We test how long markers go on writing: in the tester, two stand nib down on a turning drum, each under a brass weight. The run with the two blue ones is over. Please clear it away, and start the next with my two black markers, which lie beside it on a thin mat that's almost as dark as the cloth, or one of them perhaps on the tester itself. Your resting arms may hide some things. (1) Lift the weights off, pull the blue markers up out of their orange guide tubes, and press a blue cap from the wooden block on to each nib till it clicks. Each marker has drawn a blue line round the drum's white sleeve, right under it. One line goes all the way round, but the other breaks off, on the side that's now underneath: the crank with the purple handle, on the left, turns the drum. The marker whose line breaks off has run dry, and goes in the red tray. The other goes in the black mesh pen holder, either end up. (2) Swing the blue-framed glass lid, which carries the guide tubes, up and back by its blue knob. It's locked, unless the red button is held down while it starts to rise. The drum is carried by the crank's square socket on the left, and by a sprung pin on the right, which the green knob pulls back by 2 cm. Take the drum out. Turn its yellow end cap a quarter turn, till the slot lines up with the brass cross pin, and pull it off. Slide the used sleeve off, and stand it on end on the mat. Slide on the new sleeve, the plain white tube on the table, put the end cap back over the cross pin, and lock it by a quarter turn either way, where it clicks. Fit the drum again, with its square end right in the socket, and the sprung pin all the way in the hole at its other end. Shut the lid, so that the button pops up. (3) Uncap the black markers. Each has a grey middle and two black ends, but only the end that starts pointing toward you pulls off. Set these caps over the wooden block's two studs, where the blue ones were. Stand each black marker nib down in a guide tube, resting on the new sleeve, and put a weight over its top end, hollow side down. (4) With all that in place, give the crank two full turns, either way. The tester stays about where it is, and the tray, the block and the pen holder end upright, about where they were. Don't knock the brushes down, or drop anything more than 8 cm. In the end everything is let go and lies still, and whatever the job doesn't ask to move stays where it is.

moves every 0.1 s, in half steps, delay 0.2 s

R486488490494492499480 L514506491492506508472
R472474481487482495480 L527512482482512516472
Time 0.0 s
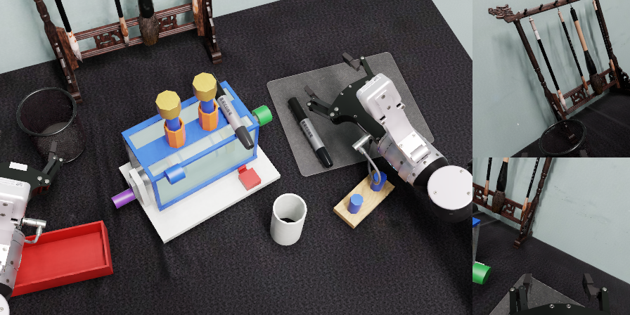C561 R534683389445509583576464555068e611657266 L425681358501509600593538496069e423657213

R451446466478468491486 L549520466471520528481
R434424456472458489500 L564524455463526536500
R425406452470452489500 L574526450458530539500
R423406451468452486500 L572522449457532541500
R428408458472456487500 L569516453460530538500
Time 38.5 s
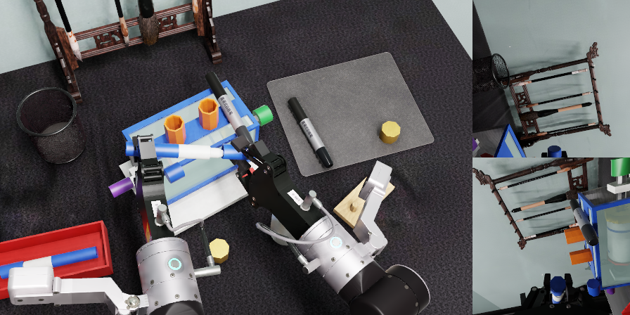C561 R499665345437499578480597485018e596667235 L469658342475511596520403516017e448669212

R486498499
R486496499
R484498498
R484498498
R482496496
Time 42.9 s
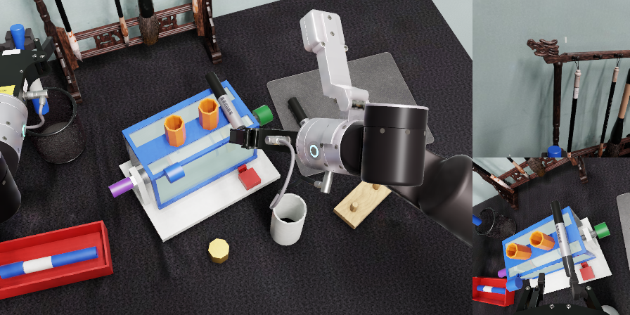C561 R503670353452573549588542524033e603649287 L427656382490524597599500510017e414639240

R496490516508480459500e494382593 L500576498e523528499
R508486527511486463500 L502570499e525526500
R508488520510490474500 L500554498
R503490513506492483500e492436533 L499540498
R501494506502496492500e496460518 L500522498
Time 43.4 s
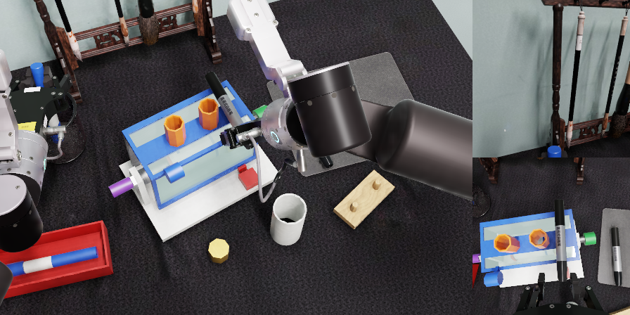C561 R503670355473584546591507541033e597630305 L428675382490525596600500510017e419645240

R504490511 L501512496
R503496505 L500504498
R501498502
hold
hold
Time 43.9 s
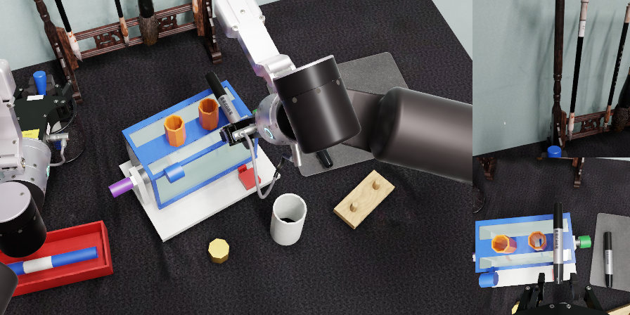C561 R503669356476585547590501544033e596623308 L427679382490525596599500510017e420646240

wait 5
R498516510 L500500500500500500526
R493530519 L500500500500500500526
R491546522500502498500e488488507 L500500500500500500522
R489554520e486486509 L500500500500500500506
R495536521 L501492486
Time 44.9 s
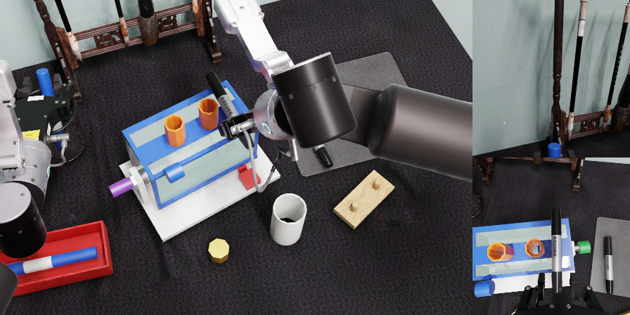C561 R502672359476585548590502543033e595623308 L428679382490525596599500510039e420646240

R496524516 L503482470
R496514507 L501476459
R498508500e496482507 L504472458
R499506496e500476508 L504478466
R501498502 L504484476
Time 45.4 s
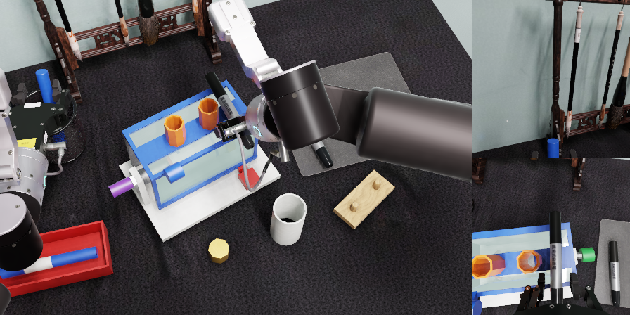C561 R500679363477585548590501543033e593622310 L428676376490525596599500510042e417646235

L501492488
L499496496
hold
hold
R500502498500500498466 L511502486505510505500
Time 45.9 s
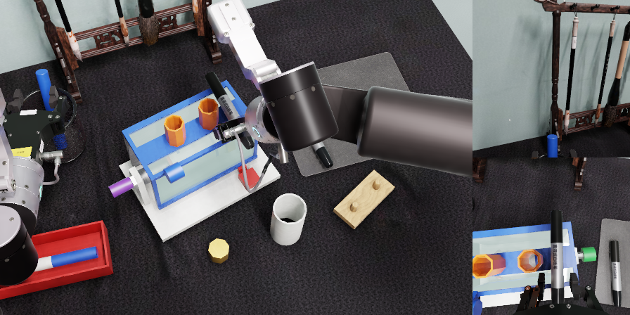C561 R500679363477585548590501543033e593619310 L428673372491525596600500510042e414644230

R500500498500500498467 L522502474508520508500
R498500500500500500478 L540512452514534518500
R498498500500500500484e501480506 L552512436519546523500
R498498500500500500484e501476506 L559522425519550525500
R501498502500498500484 L557518425520550527500
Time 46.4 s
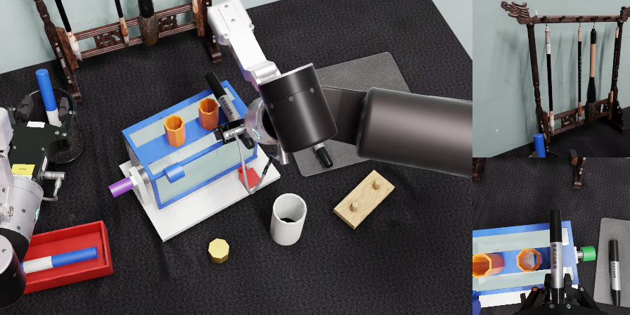C561 R500680362477585548590500543017e593619311 L435672366507515599599509491042e411643225

R501478502 L558520427520550527500
R503456503 L557518431520550527500
R501434504 L560516438520552527500
R501428504 L562512445521552525500
R511450507e511456505 L566504462523548524500
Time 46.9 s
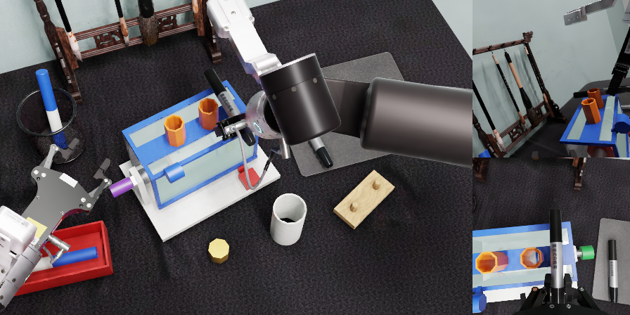C561 R501675362477585547590500543017e594615311 L452675347550504587580537452042e407639220

R522472511502502500490e520462501 L576502473523546524500
R553516519 L575498489518540521500
R571546523502504500490 L569496502514534518500
R599580525499506498490 L560496516510520511500
R608594523496506499490 L553498527505508503500
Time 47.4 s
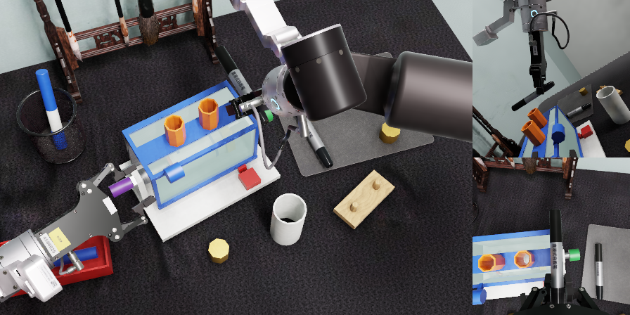C561 R507668365477584549590500543017e599609311 L470677338580504560546561435042e410640227

R615596525496508499490 L540500522
R615596525497508497490 L529500517
R604586522497508497490 L514500510e513512507
R592578518496506499490 L507500504e510510502
R571566515
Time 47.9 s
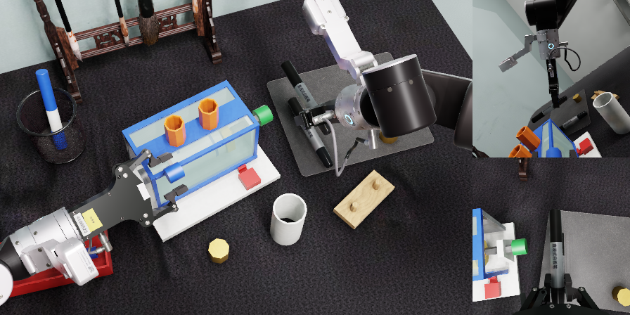C561 R532688373479584550592499539017e614613303 L480677342583505555539565435042e414643234

R555560509498504500490
R528550503
R513546497
R503538497e494520499
R499534496e494520499
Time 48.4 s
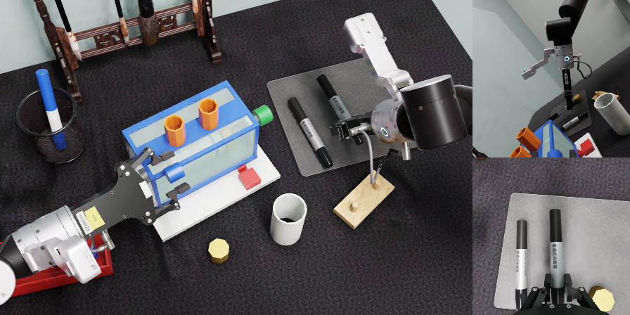C561 R545702376481584550593499537017e618616299 L480677342583505555540565435042e415644234

R497520495
R497510495
hold
hold
hold
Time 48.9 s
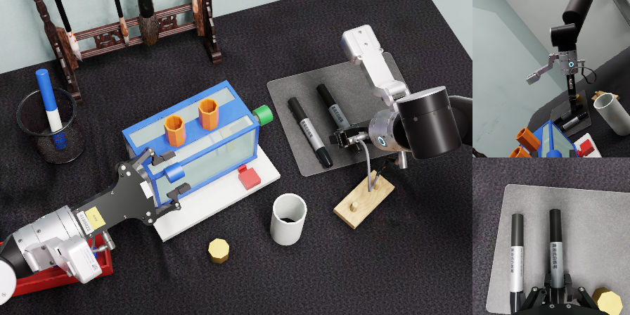C561 R545707376481585550593499537017e617619299 L480677342583505555539565435042e415644234

hold
hold
hold
R499496504
R499496504
hold
